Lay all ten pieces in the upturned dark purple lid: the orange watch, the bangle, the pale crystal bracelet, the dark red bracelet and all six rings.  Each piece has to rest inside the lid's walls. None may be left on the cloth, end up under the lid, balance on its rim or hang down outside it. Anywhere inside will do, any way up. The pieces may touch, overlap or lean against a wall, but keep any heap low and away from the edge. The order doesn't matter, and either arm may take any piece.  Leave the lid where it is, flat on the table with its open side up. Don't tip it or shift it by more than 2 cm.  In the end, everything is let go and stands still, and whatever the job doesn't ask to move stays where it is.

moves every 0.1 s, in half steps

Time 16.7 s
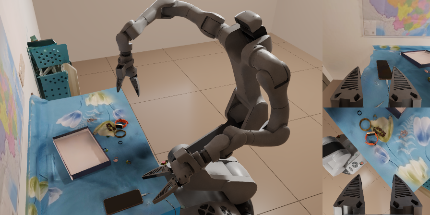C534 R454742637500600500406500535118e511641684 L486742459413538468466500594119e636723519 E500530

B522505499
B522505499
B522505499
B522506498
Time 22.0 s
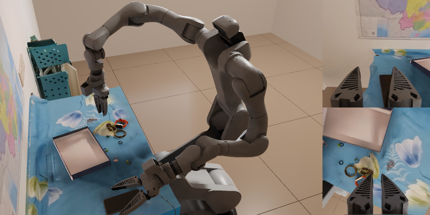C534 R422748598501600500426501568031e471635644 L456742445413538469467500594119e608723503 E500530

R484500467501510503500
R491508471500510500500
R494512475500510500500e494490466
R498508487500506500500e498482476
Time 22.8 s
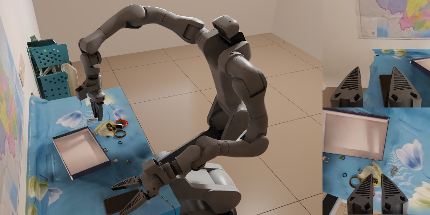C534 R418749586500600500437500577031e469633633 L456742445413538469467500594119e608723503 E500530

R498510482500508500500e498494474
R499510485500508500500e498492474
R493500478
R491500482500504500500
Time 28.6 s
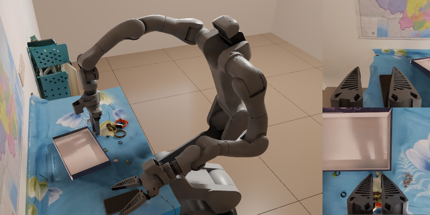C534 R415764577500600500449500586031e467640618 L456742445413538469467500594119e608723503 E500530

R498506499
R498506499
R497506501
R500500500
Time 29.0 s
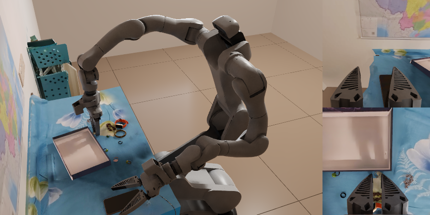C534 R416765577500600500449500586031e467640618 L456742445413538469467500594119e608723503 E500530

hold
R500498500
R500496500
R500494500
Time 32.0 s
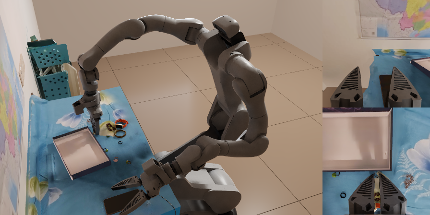C534 R416765577499600499449500586019e468640618 L456742445413538469467500594119e608723503 E500530

R502498501501500498493e499506496
R502498501501500498495e500508494
R502500501500500500495
R503480503502498501507
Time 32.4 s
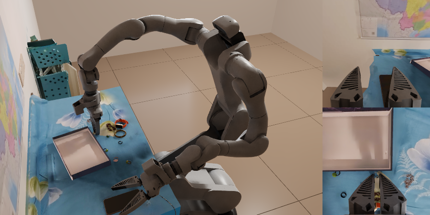C534 R416765577500600500449500586018e468640618 L456742445413538469467500594119e608723503 E500530

R497458501e501474503
R491434495
R489422488
R489446488
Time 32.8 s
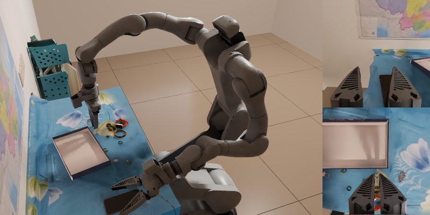C534 R415755577500600501449499586018e468635618 L456742445413538469467500594119e608723503 E500530

R494478492
R499496496
R501496498
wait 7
R491500490497500501500
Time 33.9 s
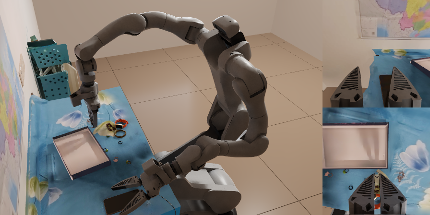C534 R414752575499600500449500586018e468634617 L456742445413538469467500594119e608723503 E500530

R480500483496500505500
R481506481498500506500
R480506478497500508500
R481506476497500508500
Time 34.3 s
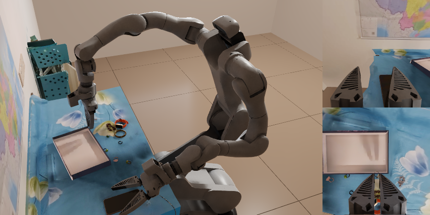C534 R410752572495600498449499586018e468635616 L456742445413538469467500594119e608723503 E500530

R480504478497500508500
R483502482
R483504482496500505500
R484508480496500505500
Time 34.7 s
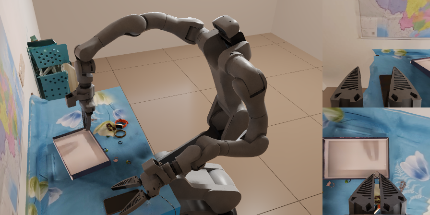C534 R406751568491600496449499586018e468635616 L456742445413538469467500594119e608723503 E500530

R482508479498500506500
R480506478497498508500
R479506476496498507500
R477504480497500508500
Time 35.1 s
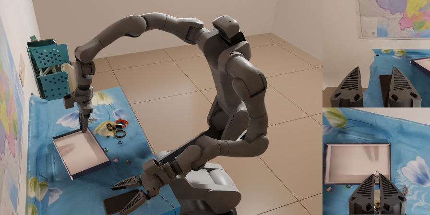C534 R402751564486599493449499586018e468636615 L456742445413538469467500594119e608723503 E500530

R477506480497500508500
R482508479496500505500
R482510479496500507500
R479512480497500509500
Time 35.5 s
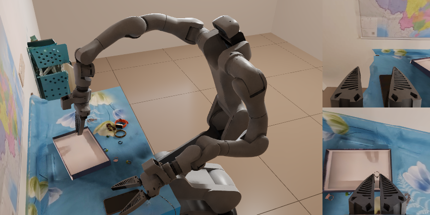C534 R397752560481598491449498586018e468637614 L456742445413538469467500594119e608723503 E500530

R481514481497500509500
R478510478495500509500
R478510478495500509500
R479512480497500509500
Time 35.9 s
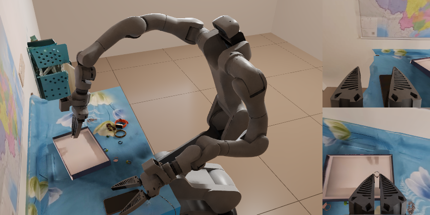C534 R393753555474596487449498586018e468637614 L456742445413538469467500594119e608723503 E500530

R484514484497498508500
R487522487e497530497
R491530489e498544489
R492538499
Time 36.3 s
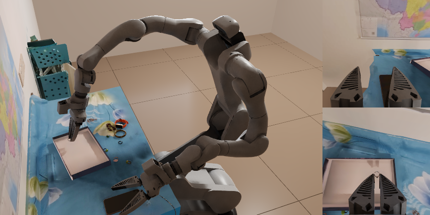C534 R389756552472595486449497586018e468642613 L456742445413538469467500594119e608723503 E500530

R495538496
R495536490
R498530493
R503524497
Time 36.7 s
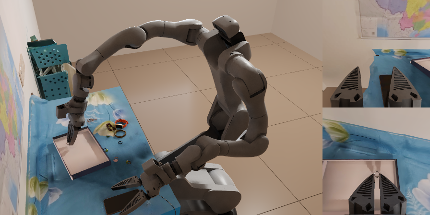C534 R387761550472595486449498586018e468648609 L456742445413538469467500594119e608723503 E500530

R506518502
R506514502503500499514
R503510503502500501513
R503508503500500500509
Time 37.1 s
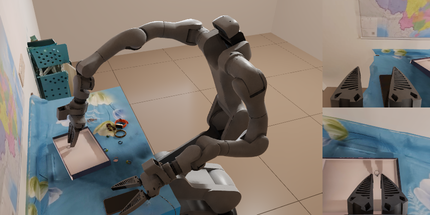C534 R388762551472595487449497586029e469650609 L456742445413538469467500594119e608723503 E500530

hold
hold
hold
R504474512
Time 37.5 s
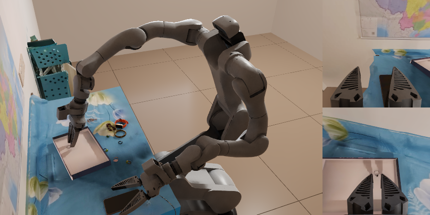C534 R388762551472595486449497586029e468649609 L456742445413538469467500594119e608723503 E500530

R510444527
R504448533501502498531
R502470530501502496531
R511488531502502494518
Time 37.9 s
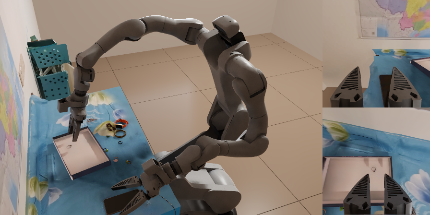C534 R390755556473596487449498586056e468641615 L456742445413538469467500594119e608723503 E500530

R511490531502504494500
R511490531502504494500e499502515
R511492531504502495500e498504512
R511496535504502493500
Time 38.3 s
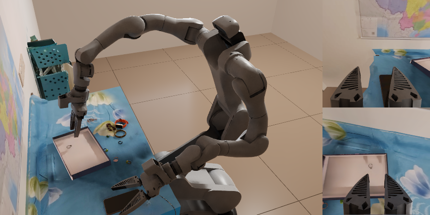C534 R392752562477597489451498587058e468640618 L456742445413538469467500594119e608723503 E500530

R509500522504502495500
R506500521501502496500
R513504525502502494500
R514504532502502494500
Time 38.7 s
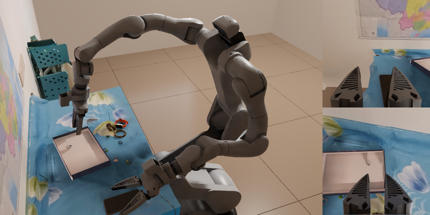C534 R393752566480597490452499588058e467640619 L456742445413538469467500594119e608723503 E500530

R511500531502502494500
R510498533502502494500
R509500535504502495500
R509500535
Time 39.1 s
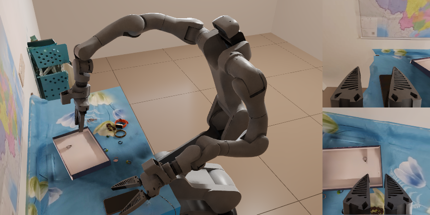C534 R396752572483598492453499588058e467639621 L456742445413538469467500594119e608723503 E500530

R508500526503500497500
R506498527501502496500
R509500530502502494500
R511502535504502495500
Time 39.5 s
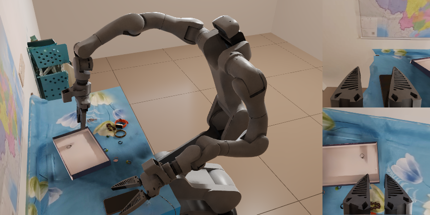C534 R397752577486599493454500589059e468638623 L456742445413538469467500594119e608723503 E500530

R510502533
R512502534504502495500
R507500534502502494500
R509502535502502494500
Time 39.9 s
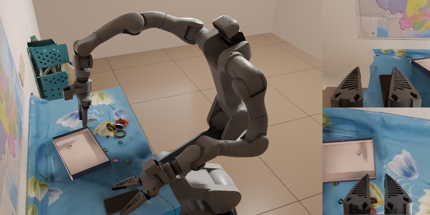C534 R399752581488599494455500589059e468638625 L456742445413538469467500594119e608723503 E500530

R511506529
R511504529503502497500
R509500530503502497500
R510500533502502494500
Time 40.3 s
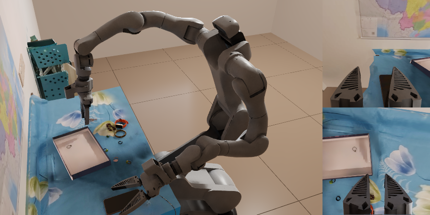C534 R401752587491600496456500590059e468637628 L456742445413538469467500594119e608723503 E500530

R512502534502502494500
R512504534504502495500
R513504530504502495500
R510502527
